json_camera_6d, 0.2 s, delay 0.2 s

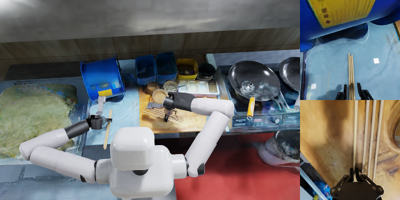R 120 141 1284, 2 49 87, 39 -80 45, 5. L -298 141 1264, 4 9 100, 100 2 -4, 29. Camera 1193, -2 -50 -87
{"right": {"position": [0.120, 0.141, 1.284], "rotation": [-0.920, -0.329, 0.211, 0.390, -0.804, 0.448], "gripper": 0.005}, "left": {"position": [-0.298, 0.141, 1.264], "rotation": [0.025, -0.996, 0.091, 0.999, 0.022, -0.040], "gripper": 0.029}}

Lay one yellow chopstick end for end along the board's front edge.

{"right": {"position": [0.119, 0.135, 1.273], "rotation": [-0.921, -0.329, 0.210, 0.390, -0.805, 0.448], "gripper": 0.000}, "left": {"position": [-0.298, 0.141, 1.264], "rotation": [0.025, -0.996, 0.091, 0.999, 0.021, -0.040], "gripper": 0.029}}
